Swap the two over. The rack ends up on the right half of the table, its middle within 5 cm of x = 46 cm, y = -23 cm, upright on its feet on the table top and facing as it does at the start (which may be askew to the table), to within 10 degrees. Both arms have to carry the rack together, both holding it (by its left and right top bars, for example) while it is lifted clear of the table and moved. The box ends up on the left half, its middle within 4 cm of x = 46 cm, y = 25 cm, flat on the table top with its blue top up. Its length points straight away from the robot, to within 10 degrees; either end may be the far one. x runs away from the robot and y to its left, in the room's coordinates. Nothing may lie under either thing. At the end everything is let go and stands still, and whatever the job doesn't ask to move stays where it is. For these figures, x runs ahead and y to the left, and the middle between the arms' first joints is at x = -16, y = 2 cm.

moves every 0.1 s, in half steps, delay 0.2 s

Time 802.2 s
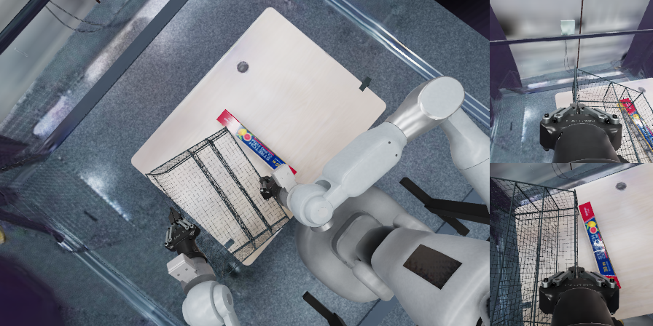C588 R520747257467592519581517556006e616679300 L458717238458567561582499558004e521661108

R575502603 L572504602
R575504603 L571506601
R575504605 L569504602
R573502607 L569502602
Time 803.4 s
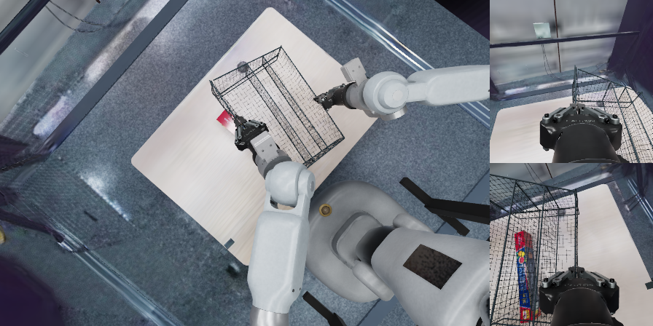C588 R561748318467593519580517557006e676678313 L500717299458567561582500557004e515649167

R571512609 L562514604
R569524608 L561526602
R553556582 L546560575e533556584
R539580559 L530582552e522572561
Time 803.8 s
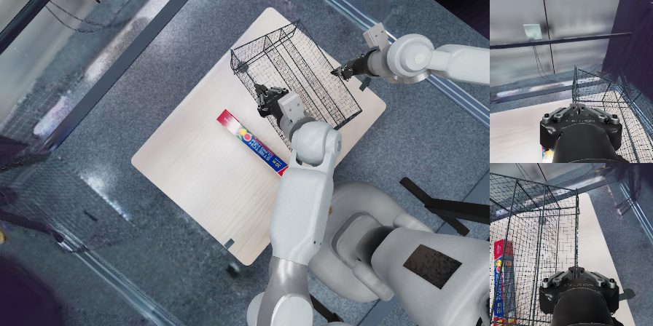C588 R575749340467593519580517558006e689677310 L514719321458567561582500557004e522651188

R525584526 L512588522
R512568513 L505570509
R503546506 L494546500
R504534502 L496536498e497536503
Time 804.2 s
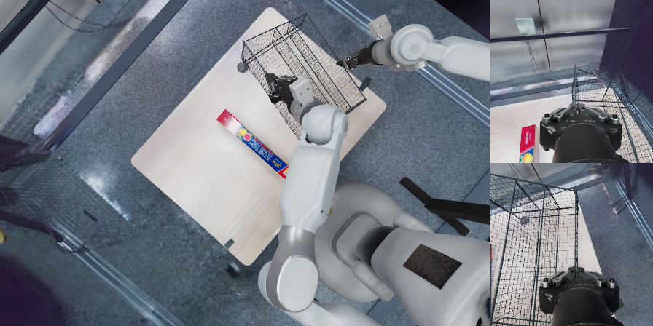C588 R581763350467593519580517557006e692679309 L520733330458567561582499557004e526662200

R503516503 L496518498e497528500
R501508501e499490501 L496510496
R501504501e499490501 L496506496
R503504503 L497506497
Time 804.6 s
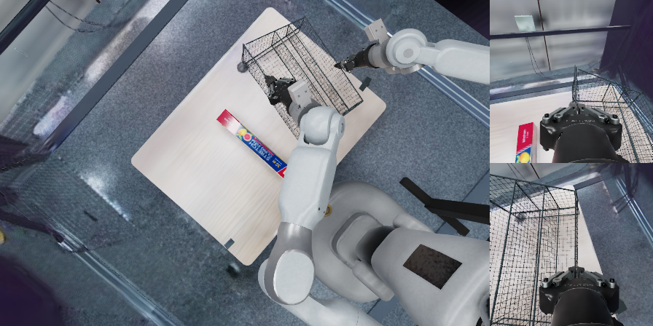C588 R582768350467593519580517557006e692680309 L520738331458567561582499557004e526667200

R503504503 L497504497
R504504502 L497504497
R504504502 L499504499
R504504502
R504502502
R504502502
R504502502
R504502502
hold
R501502501500500500528 L500500500499498501528
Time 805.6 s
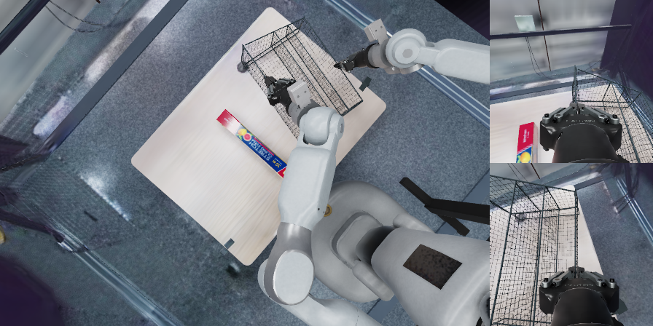C588 R581768350467593519580517557006e691679309 L520738330458567561582499557004e526667200

R501502501500500500528 L500500500499498501528
R500500500500500500522 L501500501500500500522
R495496494499498501506 L510504502501502499506
R493496493 L507504499
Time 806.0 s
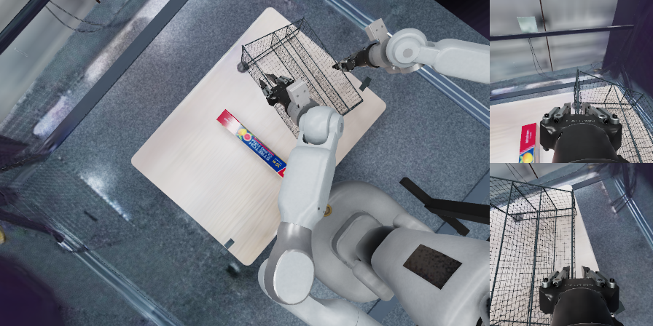C588 R583769351468593519581516557032e691679309 L519738330457567561581500558030e526667201

R494496497 L504504499
R496498498
R496498498
hold
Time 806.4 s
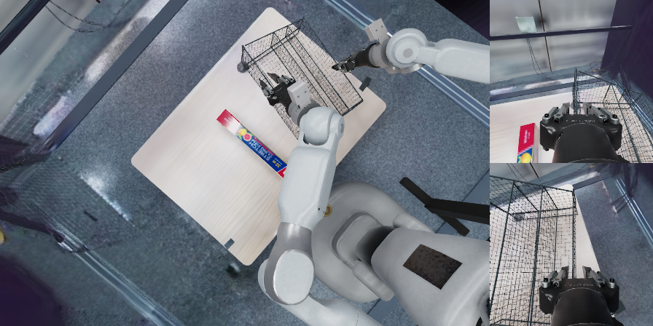C588 R582769350468593519580517557033e691679309 L519738330457566561582500558030e526667200

hold
hold
hold
R510476496 L510480488499500499540
R519452491 L518460475499500499540
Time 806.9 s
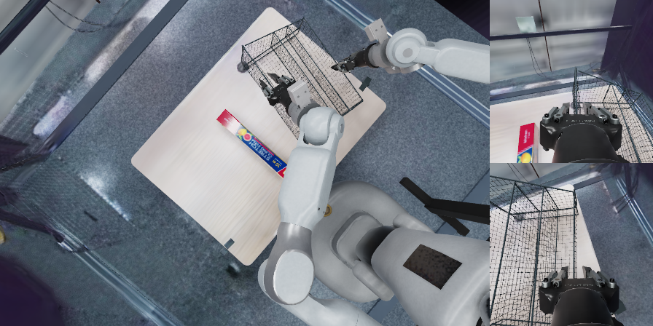C588 R582769350467593518580517557033e692678309 L519738330457566561582500558030e525666199

R533424491 L520436443499496496534
R543414487 L518434411493492490515
R553414492 L497456390493492487505e453486412
R558418495 L481482381496494487500e450502398
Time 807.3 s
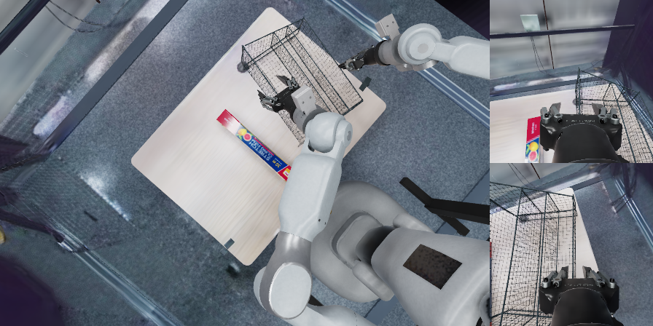C588 R587758348467593518580517557033e697674307 L521730321457569558580499561072e522662194

R554430499 L475532375492492486500
R551438501e531404463 L483552386492492486500
R534460504e518436475 L495586408492492486500
R515486505 L499610424492490486500
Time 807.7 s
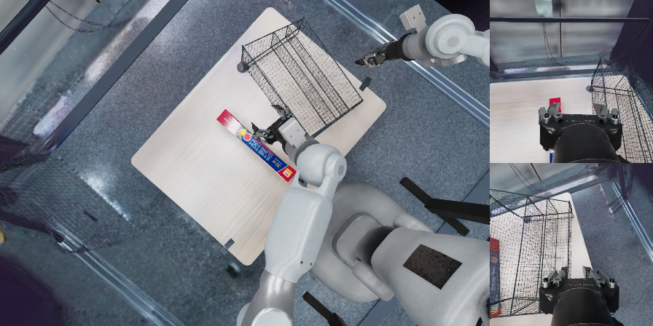C588 R597743346467593517580518557033e704656302 L517732295461577551575494566075e514663175

R503504497 L510624444490492487500
L507624452492490488500
Re492474497 L508612465495492489500
Re490468495 L504602472495492489500
